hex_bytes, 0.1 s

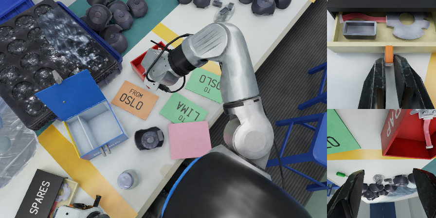R 29 590 352, 29 82 50, -81 -7 59, 54. L -262 674 -92, -73 65 21, 28 0 96, 8. Camera 690, 0 95 31, 100 0 0

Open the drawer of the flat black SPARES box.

80080080080080080052A7CE8057C5800800800FFF
